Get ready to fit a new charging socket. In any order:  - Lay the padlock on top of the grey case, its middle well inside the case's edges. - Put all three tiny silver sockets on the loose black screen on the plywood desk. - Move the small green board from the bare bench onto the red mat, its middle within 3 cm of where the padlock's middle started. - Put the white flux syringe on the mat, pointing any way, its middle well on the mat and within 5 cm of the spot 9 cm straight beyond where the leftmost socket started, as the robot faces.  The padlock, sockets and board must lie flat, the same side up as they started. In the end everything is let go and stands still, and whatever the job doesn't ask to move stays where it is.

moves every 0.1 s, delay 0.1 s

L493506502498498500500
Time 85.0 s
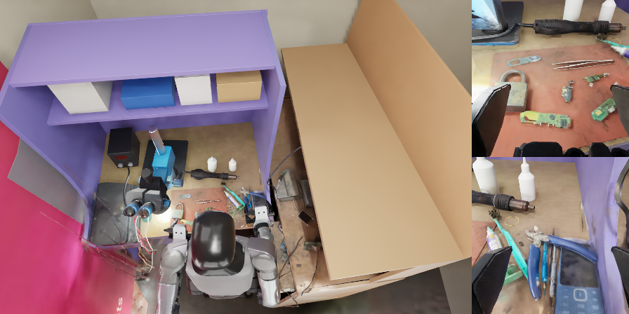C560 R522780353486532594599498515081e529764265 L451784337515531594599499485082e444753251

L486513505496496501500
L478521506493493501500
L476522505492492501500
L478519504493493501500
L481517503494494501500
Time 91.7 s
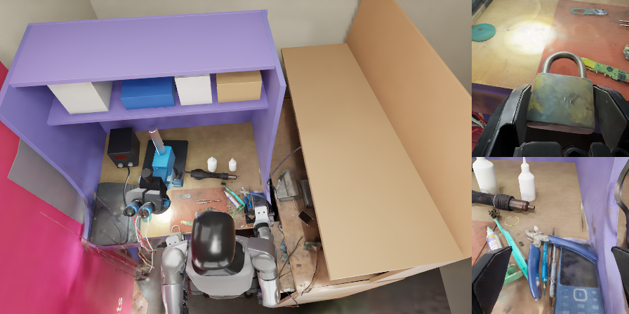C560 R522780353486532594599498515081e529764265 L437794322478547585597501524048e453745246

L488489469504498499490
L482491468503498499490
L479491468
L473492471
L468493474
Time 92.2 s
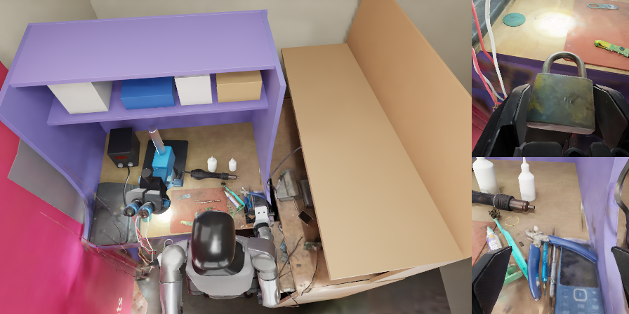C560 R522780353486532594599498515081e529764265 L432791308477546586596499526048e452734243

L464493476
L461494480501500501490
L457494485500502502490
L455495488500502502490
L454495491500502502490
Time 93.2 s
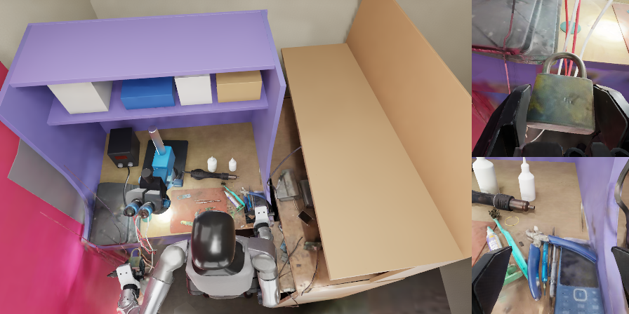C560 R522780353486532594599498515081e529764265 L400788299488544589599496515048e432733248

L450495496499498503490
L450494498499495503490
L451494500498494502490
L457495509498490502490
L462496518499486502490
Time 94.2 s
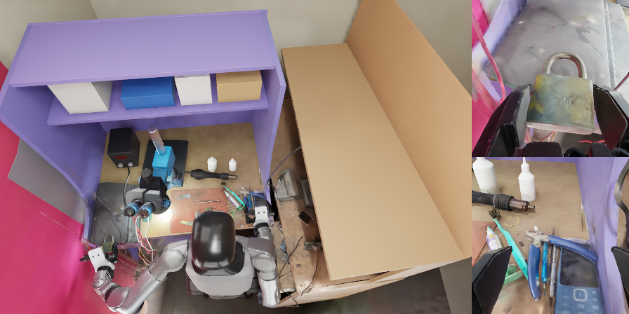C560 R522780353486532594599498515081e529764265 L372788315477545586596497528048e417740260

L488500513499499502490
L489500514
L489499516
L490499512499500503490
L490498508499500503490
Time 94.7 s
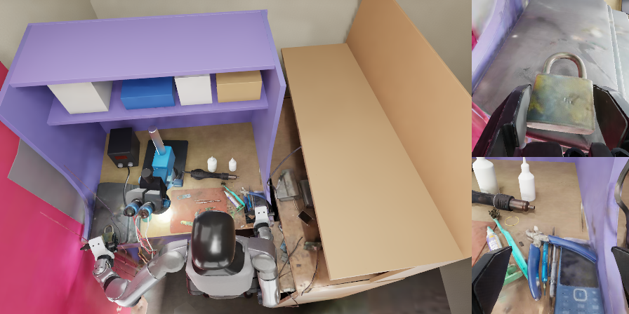C560 R522780353486532594599498515081e529764265 L370790324477545587596496527048e414742266

L491500505
L492502503
L494503503
L494503501500500502490
L494503501
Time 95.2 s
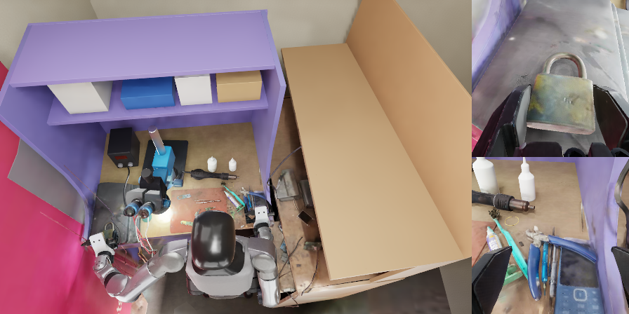C560 R522780353486532594599498515081e529764265 L369792327478545586596497526048e413744269

L493503501
L493500500
L494499498
L494499497499499502460
L494498497499499502460
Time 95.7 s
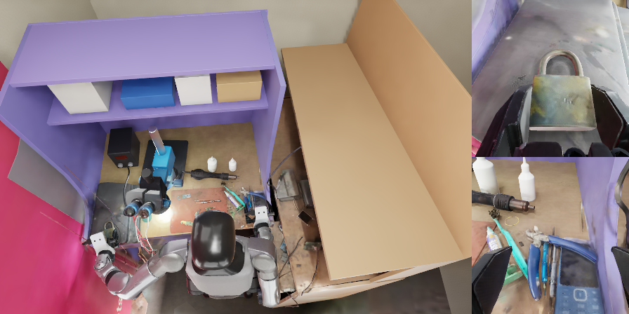C560 R522780353486532594599498515081e529764265 L369793328479544587597497525044e413746271

L494498497499499502460
L494498497
L494498497
L494498497
L494498497
L494498497
L494498497
L495498497
L496498499
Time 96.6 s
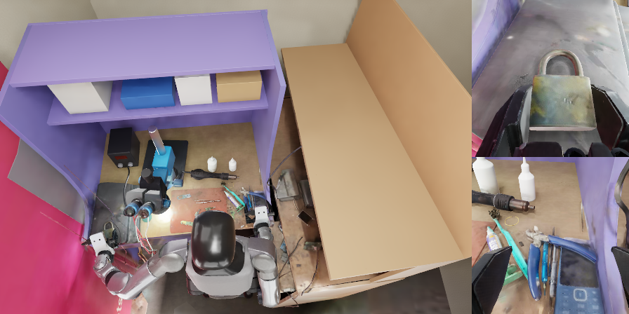C560 R522780353486532594599498515081e529764265 L368793328478545587597498525044e413746271

L497498499
L498498500
L498498500
L498498500
L498498500
L498498500
L498499500
L498499500
L498498500
L498498500
L498498500501500501514
L498498500501500501514
L498498501501500501512
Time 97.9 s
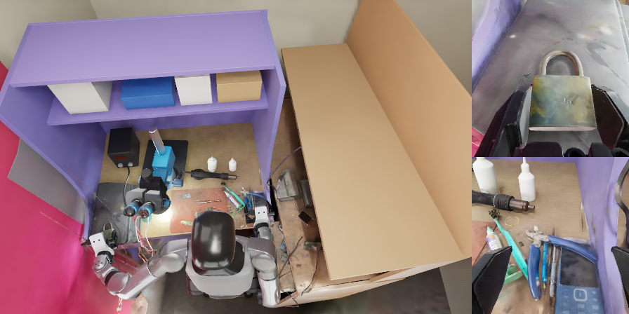C560 R522780353486532594599498515081e529764265 L368793327478545586597499526050e413746271

L499498501
hold
hold
hold
hold
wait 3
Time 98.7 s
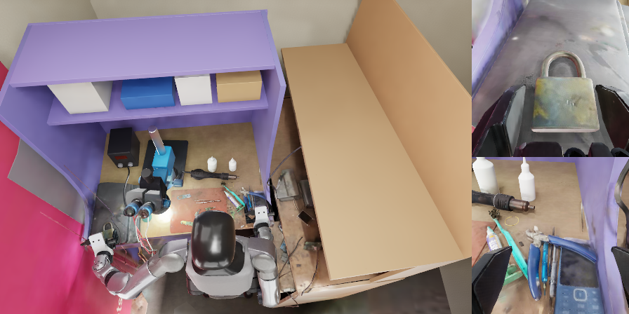C560 R522780353486532594599498515081e529765265 L367793327477545587597499526057e413746270

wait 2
R495503502498497500460 L503498491
R491505503495494500460 L505496482
R484509505492490499460 L508492473
R480510506490488499478 L508488471
R477513507488486499491 L508487471
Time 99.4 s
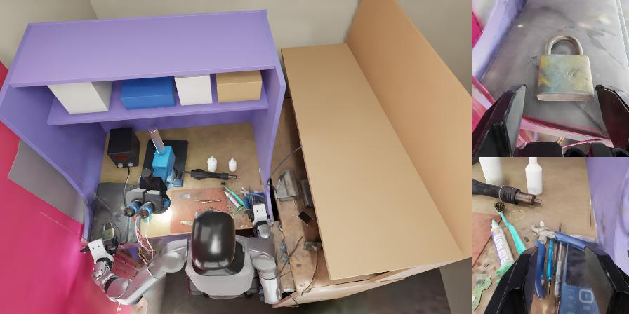C560 R519782354480538590597498522033e531766269 L369792319477546586597500526057e415744266

R475515507487485498500 L507488474
R475516506486484497500 L505490480
R475517506486484497500 L504492484
R477518505486485496500 L502495491
R479517504487487496500 L501498495
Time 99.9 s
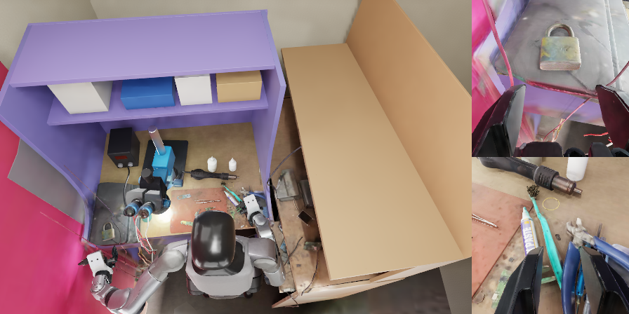C560 R508786359463553576589498545029e536770283 L372788309477545587597499526057e419740259

R486513501490491497500 L500499498
R488511501492492497500 L499500498
R490509502494493497500 L499500498
R490507504495493498500 L499500498
R494505502496496499500 L500500498
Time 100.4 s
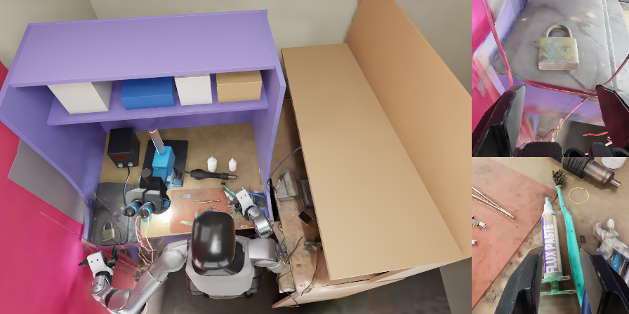C560 R502791360456563563582500557029e537770294 L373788309478544587597499525057e419740259

R495503502497497499500 L499499498
R495503503497496498500 L499500498
R495502504498497498500 L499500497
R497504503 L499500498
R499506502
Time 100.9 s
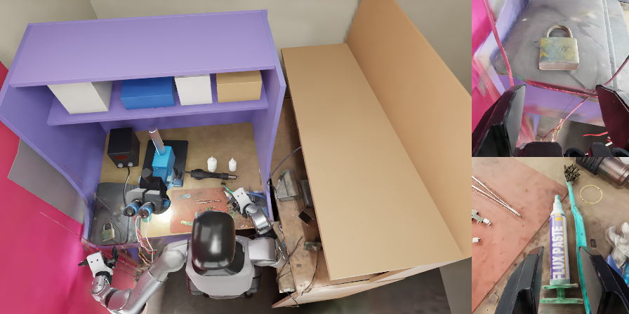C560 R499793361454567558579501562029e537770298 L372788309478544587597499525057e419740259

R500504503 L500500498
R500501503 L500500498
R501499503 L499500498
R501499503 L499500498
R502499503 L499500498
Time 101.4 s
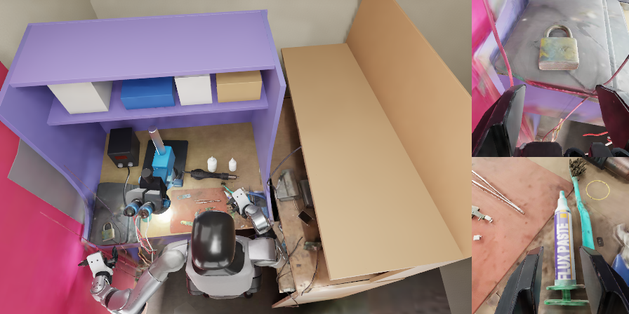C560 R498795360453568557578502562029e537770298 L372788309478544587597499525057e419740259

R502499503 L500500498
R502499503 L499500498
R502498503 L499500498
R502499503 L499500498
R502498503 L500500498
R502498503 L499500498
R501498503 L499500498
R501498503 L499501498
R501498503 L499500498
R500502506
R498506509
R497509510
R497510508 L500501498
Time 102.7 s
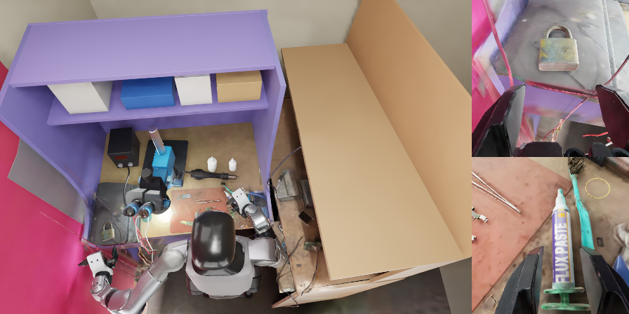C560 R498796361453568556578502562028e537770298 L372788309478544587597499525057e419740259

R499508506
R499506504
R500503503
R500502503
R501501502500500500472
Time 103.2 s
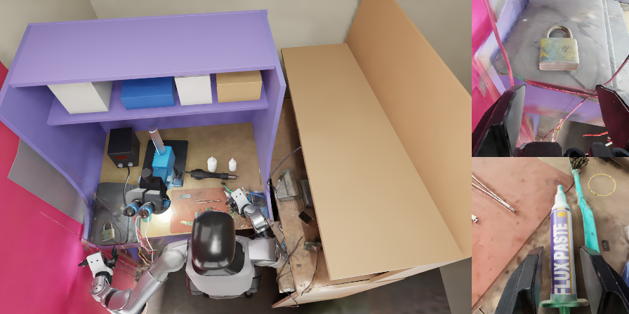C560 R498800362453568557578502562028e536770298 L372788309477544587597499526057e419740259

R501500502500500500472
R500498502501500500483
R501498502501500500483
R501498502501500500483
R500492502
R500486502
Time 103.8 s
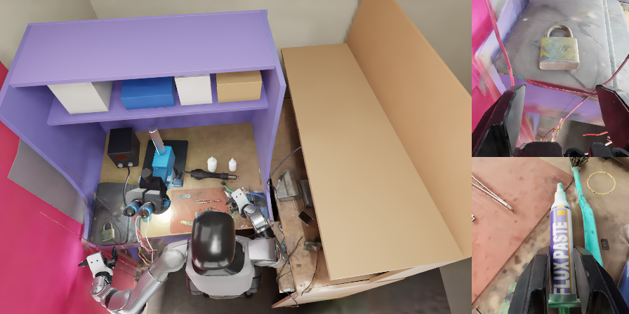C560 R498800362453568557578502562018e536770298 L372788309477544587597499526057e419740258

R501477503
R500470503
R500478502
R500489501
R500496501
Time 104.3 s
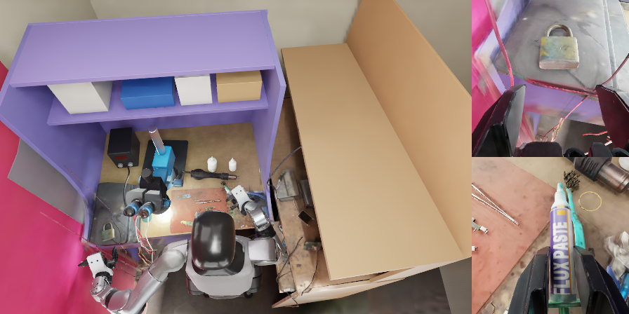C560 R498792363454568557578501562018e536770301 L373788309477544587597499526057e419740258

R499496502
R499496502
R499496502
R499496503
R499496503
R499497503
R499497502
R499497502
R499497502
R499497502
R494497505501495501490
R488497507501491501490
R482499509500485500490
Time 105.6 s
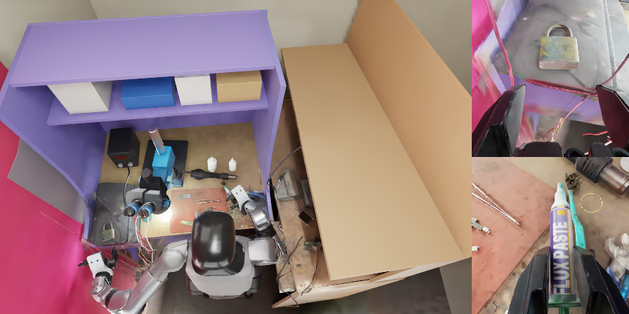C560 R497792363452568556577501564018e537769303 L373788309477544587597499526057e419740258

R477501508500482500490
R475502509500479500490
R473503509499478501490
R474503511499478500490
R474503511499478500490
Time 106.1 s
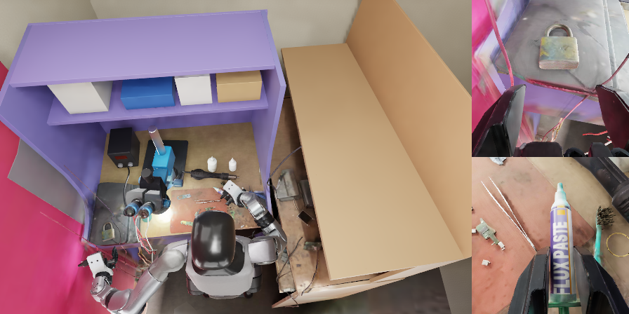C560 R487792367438567540555501584018e538764313 L373788309477544587597499526057e419740258

R475503511500478500490
R477503511500479500490
R485502508500486500490
R488503508501491500490
R488502508501493501490
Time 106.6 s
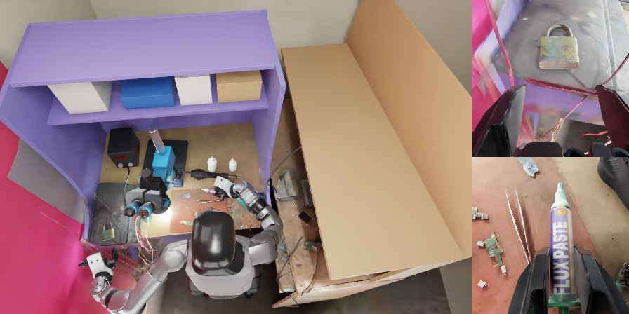C560 R476794370429568519528503596018e533759324 L373788309477544587597499526057e419740258

R487500510502493501490
R491500510501495500490
R495502508
R497503507
R498503506
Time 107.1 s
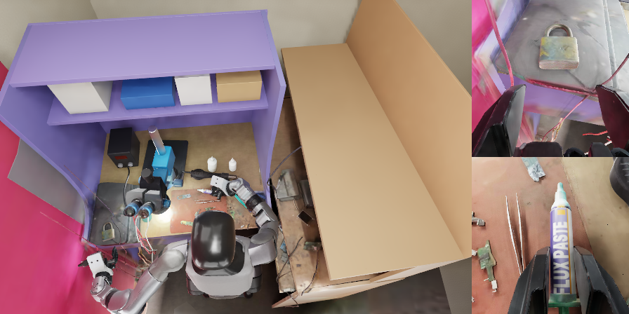C560 R472797371427567512520504598018e529757327 L373788309477544587597499526057e419740258

R498502506
R498502507
R499500506
R499497506
R500497505
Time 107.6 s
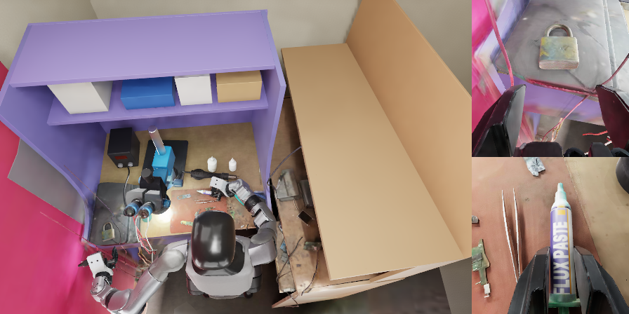C560 R471799371427567512519504598018e527758327 L373788309477544587597499526057e419740258

R500497505
R500497505
R500497505
R500497505
R501496505
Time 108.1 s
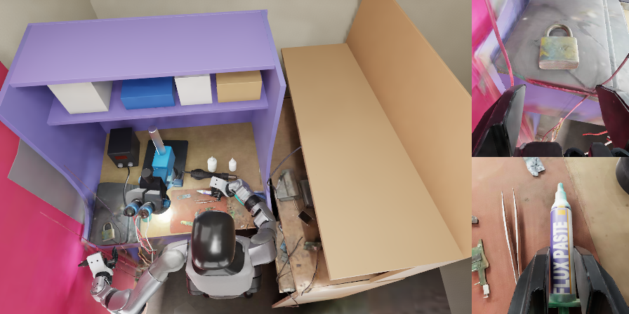C560 R471799372426567512519504598018e527758327 L373788309477544587597499526057e419740258

R501497505
R500496504
R501496505
R501497505
R501496504
R501497505
R500496505502501500514
R500497505501501500513
R500496504501500500511
R500496504
R500495505
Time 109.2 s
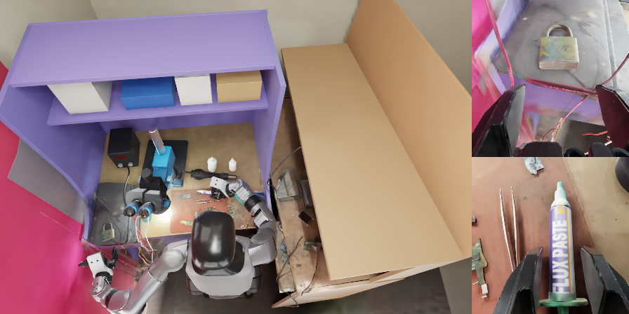C560 R471800372427567512519503598030e527758327 L373788309477544587597499526057e419740258

R500495505
R500495505
R500482505
R500469505
R501466496501497497500
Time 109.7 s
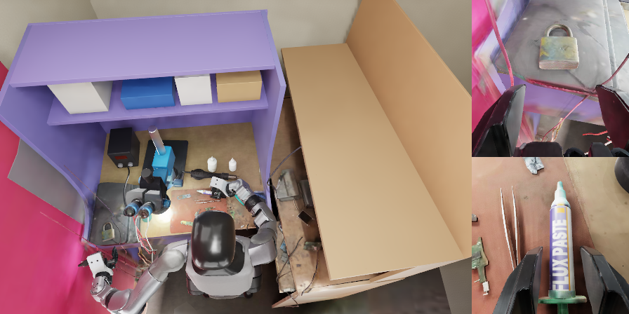C560 R472798372428568512519503598030e528757328 L373788309477544587597499526057e419740258

R502470486500493495500
R503483481500488490500
R503493480499485488500
R504501481500484486488
R507504482501484485488
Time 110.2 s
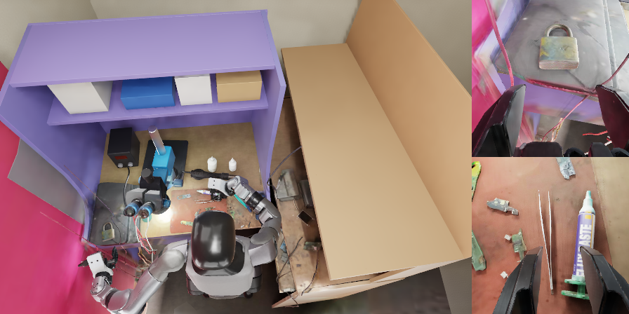C560 R473791364435576500504503600028e532754330 L373788309477544587597499526057e419740258

R506504484502486487492
R505503487502489489500
R503501493502493493500
R503501499503497496500
R502502502
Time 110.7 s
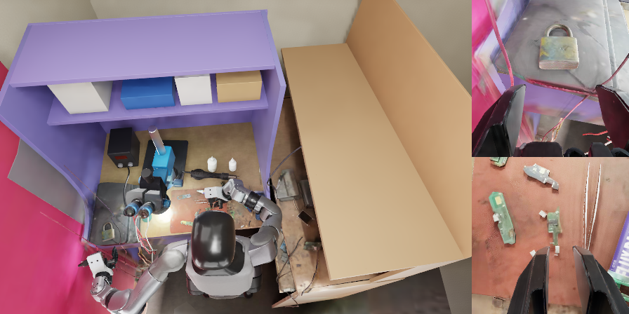C560 R475794356450586489485504599018e532751332 L373788309477544587597499526057e419740258

R502503503
R501503503
R500501504
R500501506
R500502506
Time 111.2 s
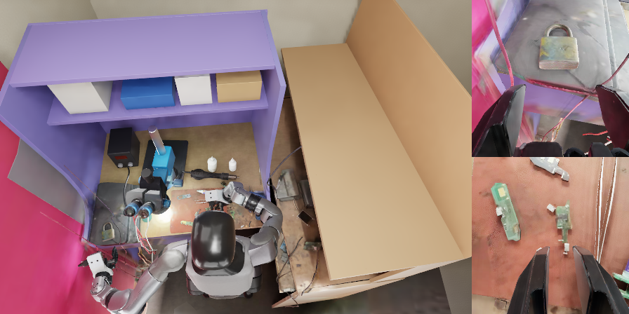C560 R476797354451586489484504599018e532753330 L373788309477544587597499526057e419740258

R500501507
R500499507
R499497507
R499496506
R500496506
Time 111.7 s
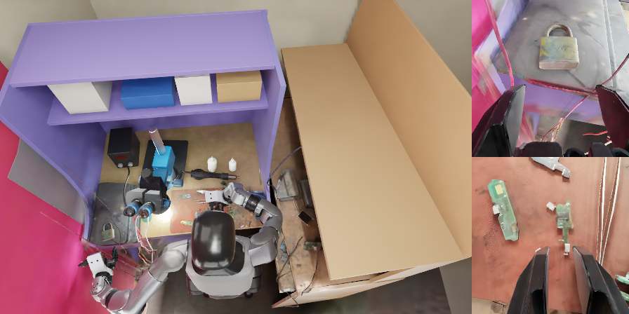C560 R476799354451586489484503599018e532753330 L373788309477544587597499526057e419740258

R500496507
R500496507
R500496507
R500496507
R500496507
R500496506
R499496504
R499498502
R499498502
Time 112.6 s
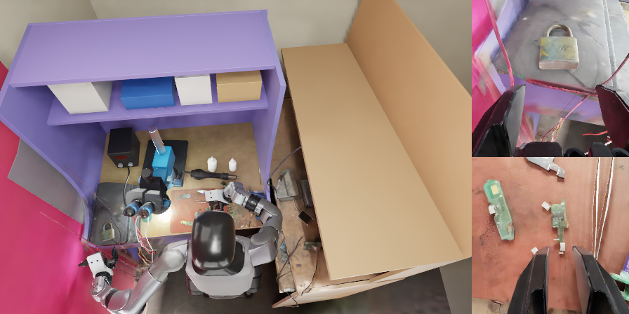C560 R476798355451586490485502599018e532753330 L373788309477544587597499526057e419740258

R500498502
R500498502
R500498502
R500498502
R500498502
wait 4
R500503499
R500506498
R500508498
R500510498
R500508498
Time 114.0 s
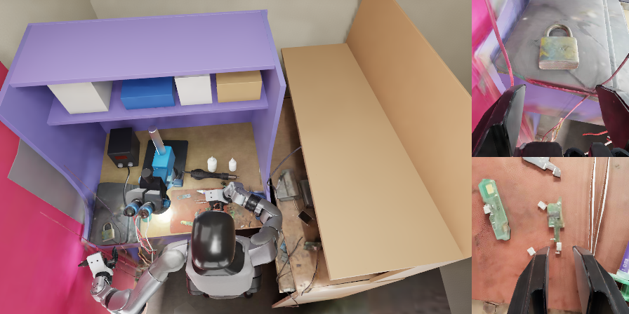C560 R476799356450586492486501599018e532753330 L373788309477544587597499526057e419740258

R500507498
R500505497
R500504497
R500504497499499500488
R500504496498499500488
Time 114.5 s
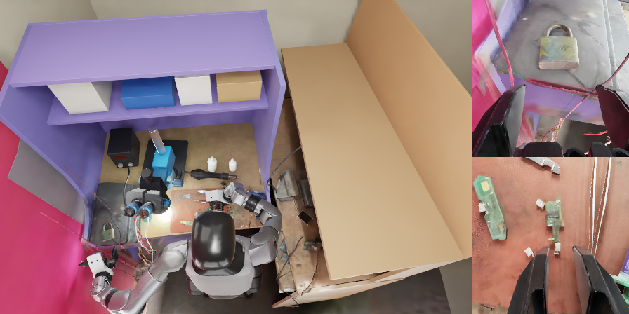C560 R476800356450586492485501599015e532754330 L373788309477544587597499526057e419740258

R501504497499500499495
R501504497
R501504497
R501504497
R503501498
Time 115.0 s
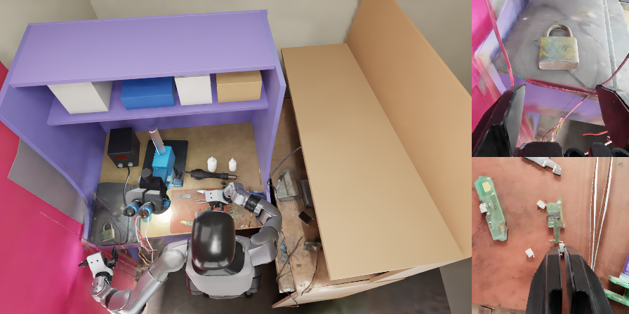C560 R476800356450586491485501599003e532754330 L373788309477544587597499526057e419740258

R505498498
R505491498
R503483498
R500486499
R499492499
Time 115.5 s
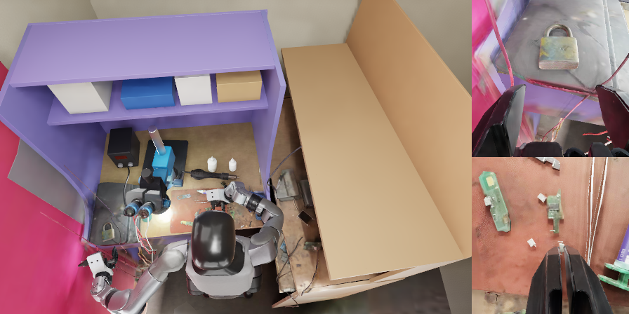C560 R478797356452587493485500599003e533753330 L373788309477544587597499526057e419740258

R499497498
R498498499
R499498499
hold
hold
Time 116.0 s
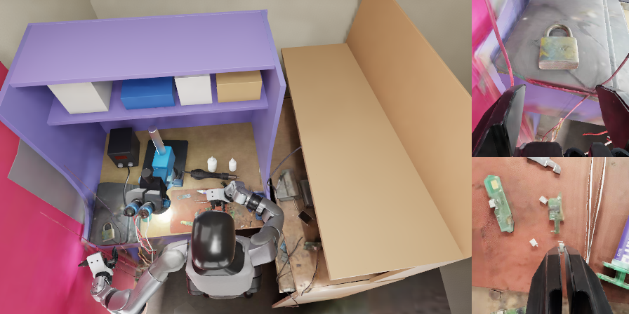C560 R478796356451587492485501599003e534752330 L373788309477544587597499526057e419740258

hold
hold
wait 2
R510497499499504501500
R520495498499508502500
R531493496500512502500
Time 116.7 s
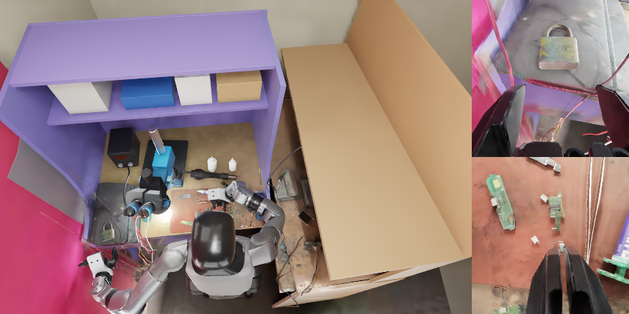C560 R480796356451587493488502599003e536752329 L373788309477544587597499526057e419740258

R534491495500514503500
R525492496501511502500
R525491497501511503500
R530491497501513503500
R532492497501514502500
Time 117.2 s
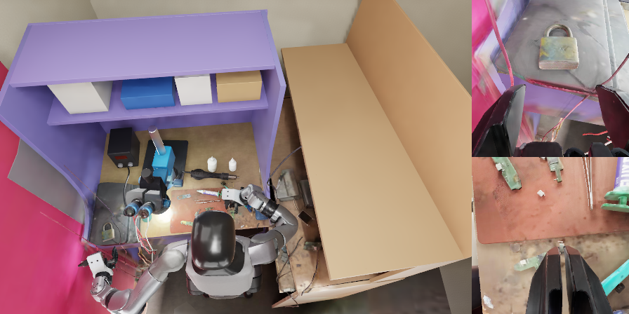C560 R495793354448585502507502600003e547752321 L373788309477544587597499526057e419740258

R531490497501513502500
R534491497501514502500
R533492498501514502500
R533493500501514502500
R536494502502514502500
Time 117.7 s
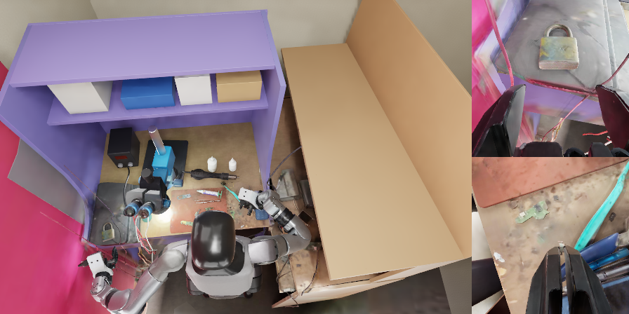C560 R510790353448584513528503596003e557751310 L373788309477544587597499526057e419740258

R536496502501514501500
R537496504502514501500
R540498504501515501500
R540499503501515500500
R540499503501515500500
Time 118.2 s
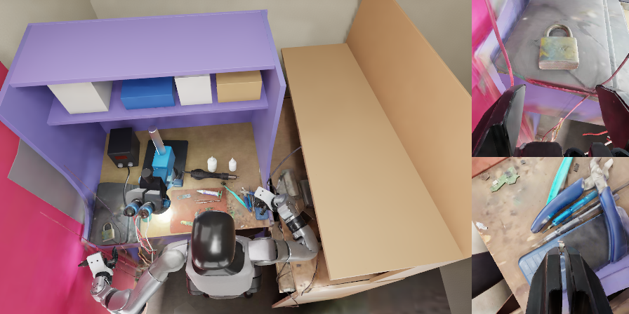C560 R526789354450583525548502588003e561748300 L373788309477544587597499526057e419740258

R542499502501515500500
R541500501500514500500
R541501497500515500500
R542503492500515500500
R541503490500515500500
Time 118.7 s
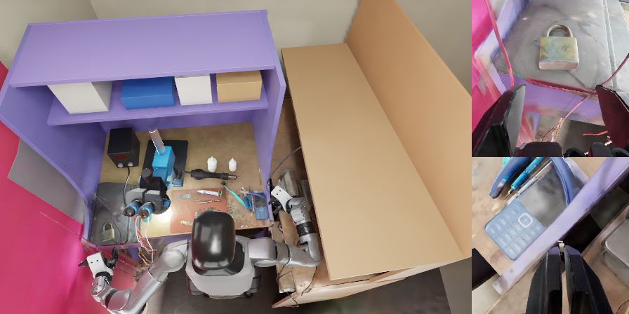C560 R543789354457583535566502575003e563746294 L373788309477544587597499526057e419740258

R541502489501515499500
R542503487500515499500
R541504486500515499500
R541504486500515499500
R540505484500515500500
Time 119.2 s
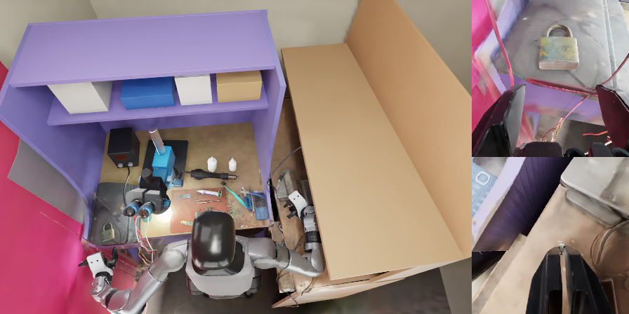C560 R560791350466583544580502559003e564745286 L373788309477544587597499526057e419740258

R538505484500514500500
R526504488500509500500
R521506490499508499500
R519509490498507499500
R520511489498508499500
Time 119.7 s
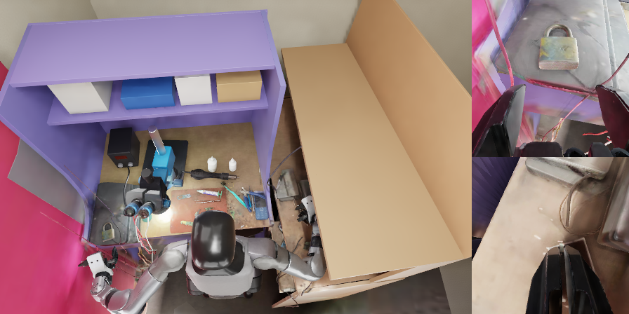C560 R571792346472582550589502546003e563745283 L373788309477544587597499526057e419740258

R518510489498507499500
R515507491499505499500
R511508493499504498500
R507509494498504498500
R505510495498504499500
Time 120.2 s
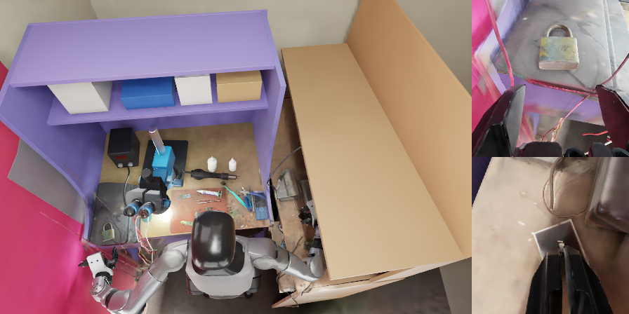C560 R576795344475582552592502540003e562746283 L373788309477544587597499526057e419740258

R504512494498504499500
R505512493498504499500
R504509493498503499500
R504505494497501499500
R503504494
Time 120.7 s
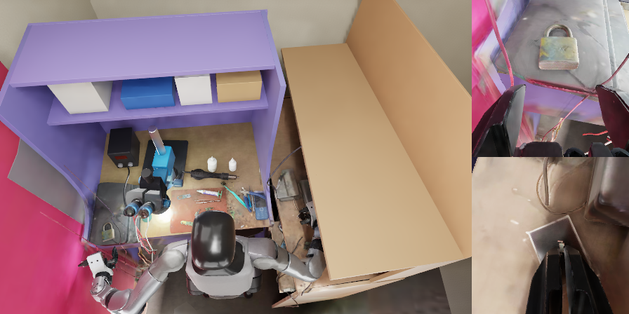C560 R576798344478581553593502536003e562748283 L373788309477544587597499526057e419740258

R504504493497501499500
R505503493498501498500
R504503493
R504503493
R504503494
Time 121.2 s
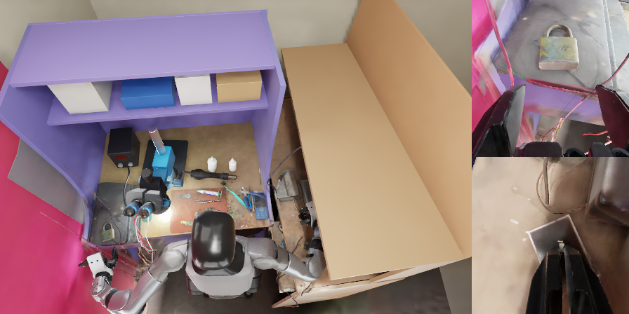C560 R576798344478582553593502536003e562748283 L373788309477544587597499526057e419740258

R504503494
R504503494
R504503494
R504503494
R504503494
R503502494
R502501496
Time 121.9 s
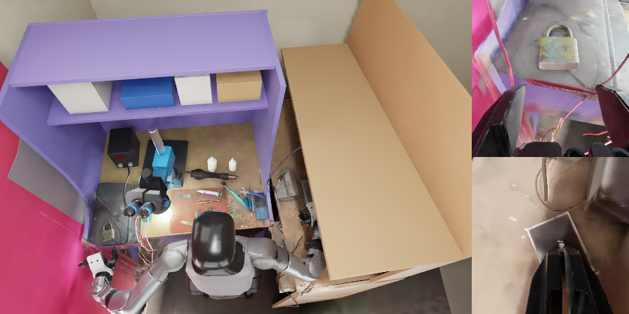C560 R577799343478582552593502535003e562748283 L373788309477544587597499526057e419740258

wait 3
R501500500
R500501500
hold
R500502500
R500501500500500500517
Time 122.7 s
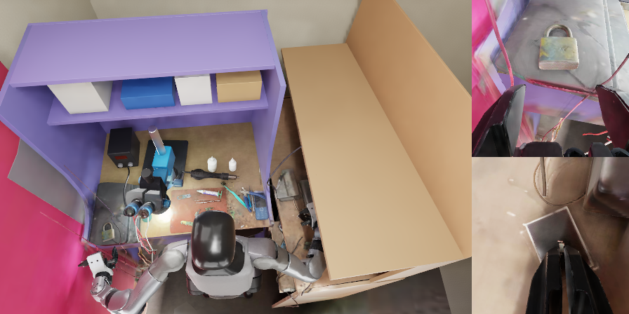C560 R577799343479583552594501535003e562748283 L373788309477544587597499526057e419740258

R500501500499500500517
R499501499499500501511
hold
hold
hold
